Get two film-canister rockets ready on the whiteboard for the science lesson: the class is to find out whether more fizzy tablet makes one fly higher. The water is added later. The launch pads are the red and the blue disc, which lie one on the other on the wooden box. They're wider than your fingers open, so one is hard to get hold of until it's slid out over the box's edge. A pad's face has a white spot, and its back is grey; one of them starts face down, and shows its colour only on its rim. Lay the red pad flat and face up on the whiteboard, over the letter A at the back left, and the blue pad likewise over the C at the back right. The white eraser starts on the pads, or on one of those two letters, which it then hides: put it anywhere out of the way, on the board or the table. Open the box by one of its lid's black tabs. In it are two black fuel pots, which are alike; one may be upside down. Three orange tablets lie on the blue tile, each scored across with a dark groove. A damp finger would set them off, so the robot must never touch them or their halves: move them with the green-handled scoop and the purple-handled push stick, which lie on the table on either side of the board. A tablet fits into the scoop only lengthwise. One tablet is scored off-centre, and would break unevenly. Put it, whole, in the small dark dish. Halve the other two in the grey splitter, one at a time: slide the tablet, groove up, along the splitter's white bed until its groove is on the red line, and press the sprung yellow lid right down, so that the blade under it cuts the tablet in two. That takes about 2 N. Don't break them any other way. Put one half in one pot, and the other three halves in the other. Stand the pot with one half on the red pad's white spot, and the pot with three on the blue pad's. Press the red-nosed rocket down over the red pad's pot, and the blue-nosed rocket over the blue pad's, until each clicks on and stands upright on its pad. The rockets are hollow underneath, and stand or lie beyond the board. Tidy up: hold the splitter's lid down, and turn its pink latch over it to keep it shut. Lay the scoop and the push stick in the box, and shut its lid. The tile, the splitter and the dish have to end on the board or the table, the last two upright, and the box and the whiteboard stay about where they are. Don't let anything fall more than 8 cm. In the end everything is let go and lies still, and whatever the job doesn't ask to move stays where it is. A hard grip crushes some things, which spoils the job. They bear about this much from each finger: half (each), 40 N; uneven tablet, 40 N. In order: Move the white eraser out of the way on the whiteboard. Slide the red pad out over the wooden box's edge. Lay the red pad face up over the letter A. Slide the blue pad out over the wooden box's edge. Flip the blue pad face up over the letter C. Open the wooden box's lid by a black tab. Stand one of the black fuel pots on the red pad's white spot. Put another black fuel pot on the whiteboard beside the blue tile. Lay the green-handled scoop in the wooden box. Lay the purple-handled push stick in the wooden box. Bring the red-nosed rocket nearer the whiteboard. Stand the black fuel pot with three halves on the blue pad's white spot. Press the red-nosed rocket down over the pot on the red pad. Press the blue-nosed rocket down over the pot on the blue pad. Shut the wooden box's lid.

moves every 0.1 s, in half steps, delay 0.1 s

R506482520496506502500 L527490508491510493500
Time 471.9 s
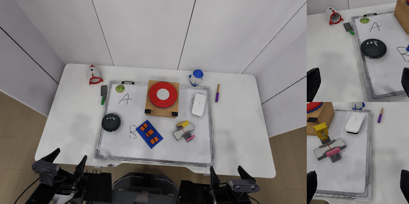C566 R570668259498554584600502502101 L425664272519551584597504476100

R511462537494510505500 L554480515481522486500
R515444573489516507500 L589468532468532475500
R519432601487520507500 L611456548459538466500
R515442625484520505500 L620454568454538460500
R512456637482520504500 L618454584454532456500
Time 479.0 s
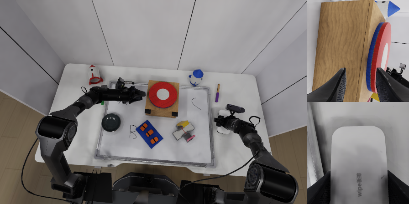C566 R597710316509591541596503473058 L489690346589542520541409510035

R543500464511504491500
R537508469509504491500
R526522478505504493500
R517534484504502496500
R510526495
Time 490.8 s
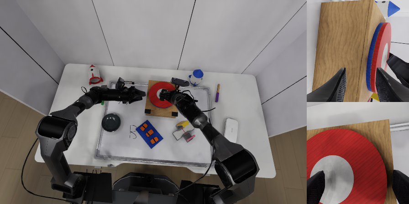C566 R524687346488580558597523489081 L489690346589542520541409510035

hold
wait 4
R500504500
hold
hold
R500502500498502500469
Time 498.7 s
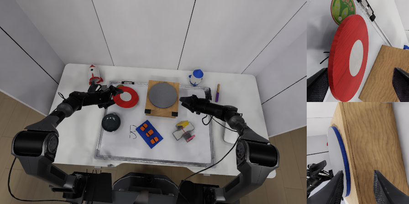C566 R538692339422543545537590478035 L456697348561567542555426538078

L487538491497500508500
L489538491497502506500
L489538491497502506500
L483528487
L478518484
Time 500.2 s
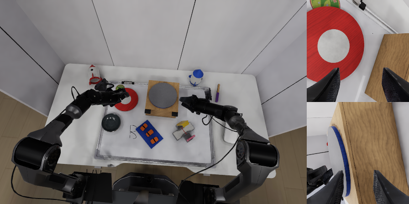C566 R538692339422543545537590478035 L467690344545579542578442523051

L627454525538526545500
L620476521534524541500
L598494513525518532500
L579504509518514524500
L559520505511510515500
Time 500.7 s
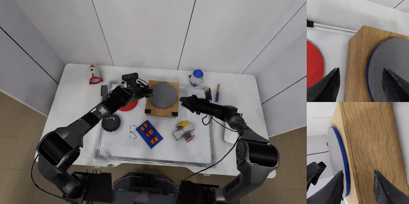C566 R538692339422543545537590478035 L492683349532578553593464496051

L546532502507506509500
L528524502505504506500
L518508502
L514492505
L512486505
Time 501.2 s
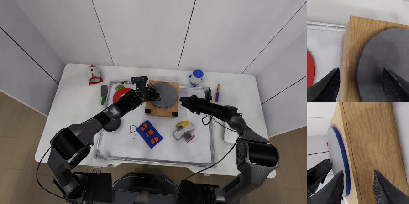C566 R538692339422543545537590478035 L497689349528580553595471492051

L512486505
L512488505
L512490503
L508494501
hold
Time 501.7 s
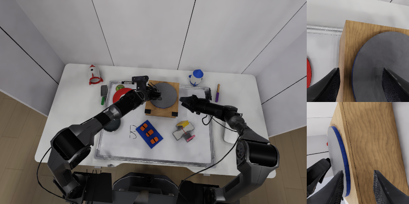C566 R538692339422543545537590478035 L499687349530578555595471491051

hold
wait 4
L508502497
L518506496
L530504495
L536504493
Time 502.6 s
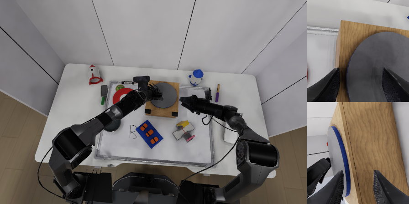C566 R538692339422543545537590478035 L501687349530578555595470490051

L537502493
L537504491
L537506489
L537506489
L535506489
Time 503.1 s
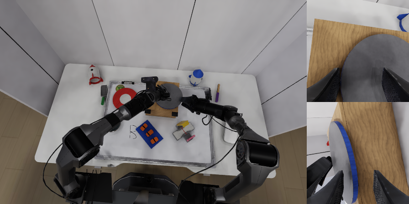C566 R538692339422543545537590478035 L510687349531577556595469489051

L533506491
L519508492
L505508493
L495508494
L494506497
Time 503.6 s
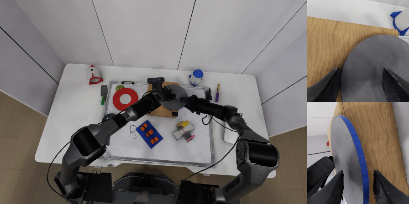C566 R538692339422543545537590478035 L516687348531577556595469489051

L494506497
L494506497
L496504496
L496502498
hold
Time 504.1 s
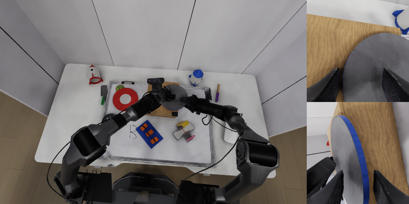C566 R538692339422543545537590478035 L515688348530578555595470490051

hold
hold
L486482501
L474466500498500500500
L475456494498504496500
L483450487499508490500
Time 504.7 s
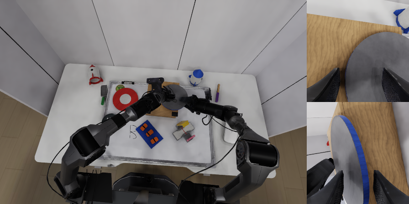C566 R538692339422543545537590478035 L514686347529578555595471490051

L513462469501518484500
L542474450502526480500
R498486500498500500484 L570476432503532470500
R496472500498500500484 L589474414505536465500
R494462501498500500492 L595464397508536457500
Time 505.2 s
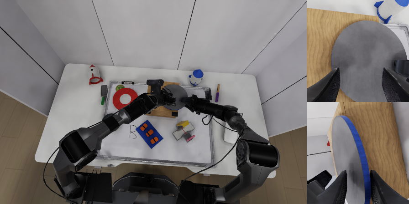C566 R538691339422543545536590477023 L519681338545575548589461478051

R492456503 L594454387512534453500
R490452505 L576444385519524448500
R490450505 L558436388525514446500
R490454503502498500500 L524440412526502454500
R492468503 L493456448523492470500
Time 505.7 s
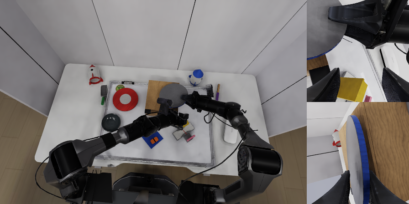C566 R537683339422543546536590477019 L535676314574554541568440457051

R492470503 L460466461528478477500
R494480503 L417486475531464491500
R496484502 L384500482537456505500
R496490502502500500482 L368512502536454519500
R496492502502500500482 L361518516535450527500
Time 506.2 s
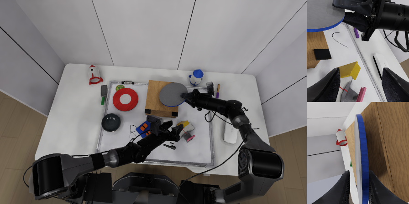C566 R536679339422542545536591477013 L525673303570538560569443456051

R502472496502498496494 L358528531536446539500
R511460489499496492494 L353536539536442549500
R518444478501494486494 L374550555533442557500
R521438468504492480494 L398564567530444564500
R538428452507494467494 L439564562521458554500
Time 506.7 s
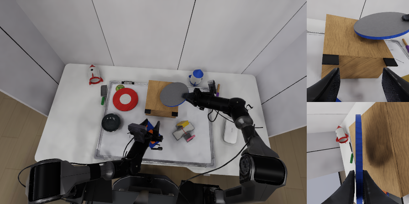C566 R537672337422546543541589479007 L500681310533536587594475475050

R553420441508498455494 L471552555514470541500
R575414435519502442494 L485526537508482521500
R590412434528506431494 L486508521505488512500
R586428454542498430494 L485498511505492506500
R578444477552490429494 L485496509504494504500
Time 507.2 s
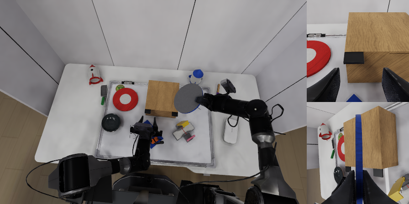C566 R549656324441565548571570492007 L496690316513536593599497487050

R562468499554478433494 L485496509504494504500
R554482515556472433494 L487496509504494504500
R552496523556466429494 L489496507502496502500
R552500525557462421494 L492498505
R554500525557460415494 L496500502
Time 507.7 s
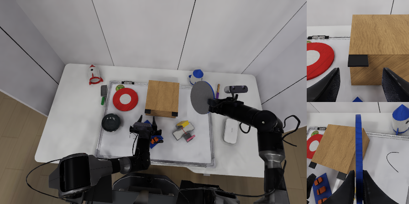C566 R559651321460568562592527528007 L495690317511534593599499489050

R552498523555460413494
R552496521550460411494
R554494519548460409494
R558492517544464406494
R560492517540466404494
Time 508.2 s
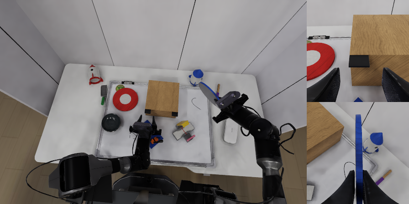C566 R567653324476564573573462557007 L495690318511534593599499489050

R574500524534476403494
R587510530530486403494
R598530545526496407494
R604546559524504414494
R586558569522504432494
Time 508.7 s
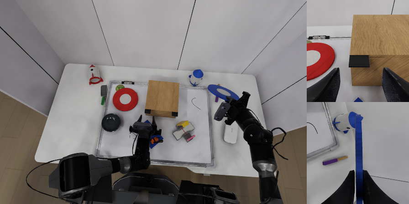C566 R582658328502557582522419555007 L495690318511534593599499489050

R566562570521504446494
R527550560521492462494
R480542548518478480494
R426556551519454490494
R395572537514442503494
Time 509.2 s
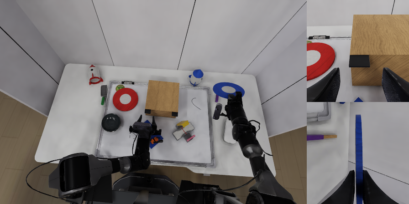C566 R590674338515547587492413548007 L495690318511534593599499489050

R378584523509438509494
R390568504503448516494
R407550494502458518494
R419542489502466520494
R423546487500468522494
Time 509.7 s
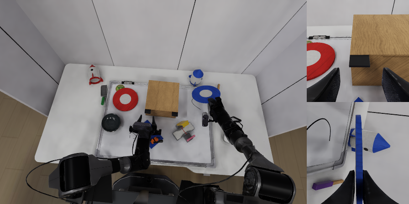C566 R572690340483547587480412543007 L495690318511534593599499489050

R441552487500476518494
R459554490497484514494
R476532496501492510494
R484510501503496508494
R490502501503498506494
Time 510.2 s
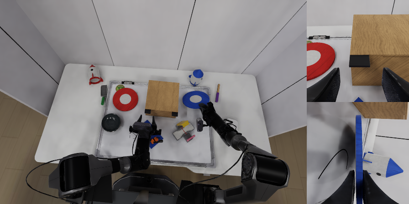C566 R564700337469547583481412543007 L495690318511534593599499489050

R490502501503498506494
R490502501503498506494
R490502501503498506494
R492500499
R494500499
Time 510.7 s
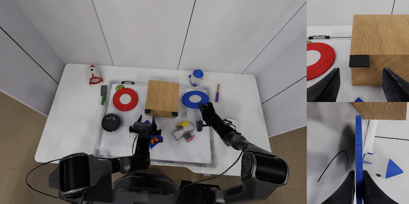C566 R563700338468546583483411543007 L495690318511534593599499489050

R496498500
hold
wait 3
R500500500490500497540 L502504520
R500500498482500496540 L506510540
R506504495475502490540 L508512541502500500500
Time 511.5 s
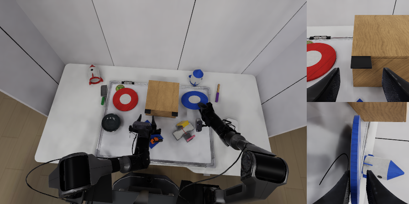C566 R562701337467548582484412545028 L494690319510534594600499490050

R510502495473502486540 L513514535
R514508497473502484529 L514512525
R514512497475502484513 L514512519
R512518497477502486500 L513510511
R512520499479500486500 L512508505
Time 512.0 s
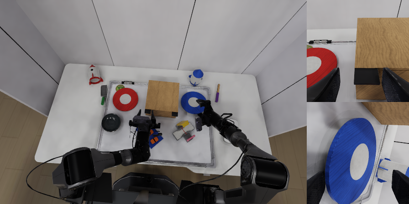C566 R562704335470564570477424560080 L493691325509533594600500491050

R515516493485502489500 L512506501500502500487
R521514484489502491500 L512506501500502500487
R522500480493504493500 L512506501500502500481
R524486478495506494500 L510506501500502500486
R535456487503514494500 L504504502500500500493
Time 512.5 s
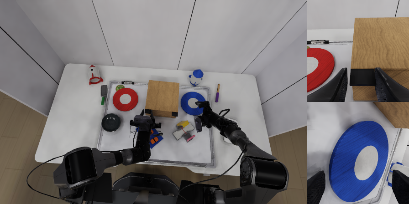C566 R562706333471572564474430567080 L495691326510533594599499490031

R546432498511520491500 L500504502498500500495
R559426509517532492483 L500488500500500502495
R566430514520540494483 L500472500500500502495
R584426501519554492492 L500448504502500502505
R601416487521564492500 L501428506
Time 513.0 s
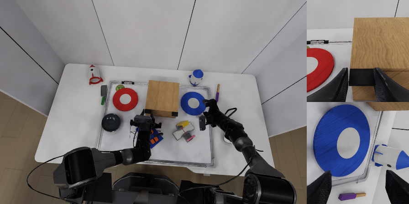C566 R568693333482566573482425563064 L495691326510534593599500490030

R607418458516572497500 L499406516508500501500
R599426437510572505500 L502392524510500501500
R566454432501560514500 L503388536512500499500
R526482435492540523500 L503414530510500497500
R495500422481532538500 L505416536510500495500
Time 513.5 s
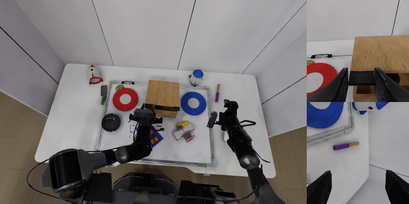C566 R585678325515559580512419557064 L495677329509533594599503489030

R465510419477528552500 L506416546507500493500
R443514419474526567500 L507406558507500493500
R417516447473518577500 L508410568507502493500
R397516473475512583500 L508420570508502495500
R383504518482506588500 L509430574506502495500
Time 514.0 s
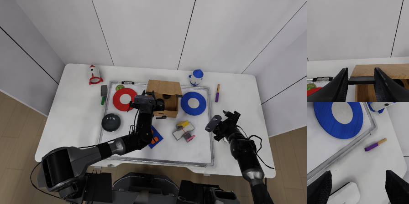C566 R576680312503573568552441562064 L496660339510527596599502490030

R378496555486504592500 L509438576506502495500
R387488582492504589500 L511446581506502497500
R396480596495506585500 L511452583506502499500
R423482579498506564500 L512460585506504501500
R445486561500504546500 L510466589506504499500
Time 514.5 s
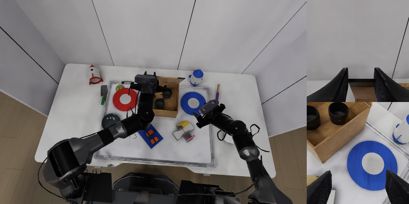C566 R555680326464568564580488558064 L498649355509523597600499491030

R467488533500498526500 L512476589508504499500
R479490514501496512500 L512482591508502499500
R486488503501494506500 L509492583506502499500
R488490499502494504500 L511500573
R490490499502494504500 L507508560502502500500
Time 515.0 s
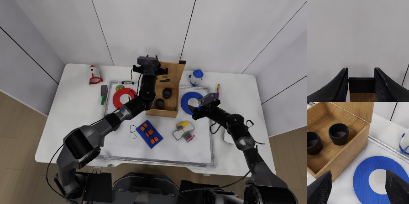C566 R551680332457563565584499555064 L500645373509518598600499491030

R490492499500494502500 L507512552
R492494499 L505512534
R496496498 L504510518
L503508508
L502508504
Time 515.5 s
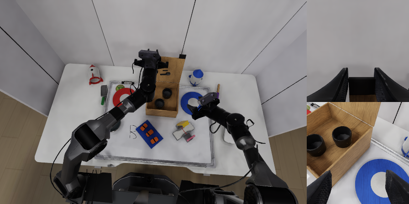C566 R549679332455562565582500557064 L500646381509517598600500491030

L502508504
L502506502
L502506502
L502506502
L502506502
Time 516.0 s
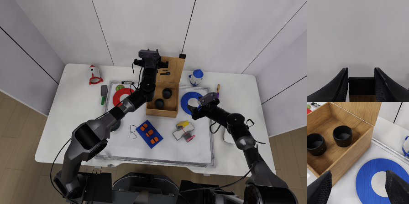C566 R549679332455562564582500557064 L500646381510517598600499490030

L502506500
L500504500
L500506500
L500504500
L500504500
L500504498
hold
L502504498
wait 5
L500502500502500500526
L500502500502500500526
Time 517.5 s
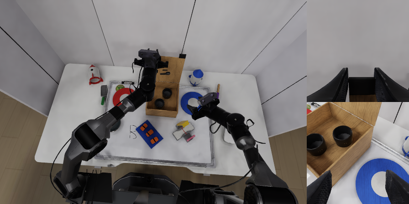C566 R549679332455562564582500557064 L500647381510517598600499490035

L500490478504500500515
L500478454506502499500
L508454429510516497509
L522426412514530495509
L544408412517544492500
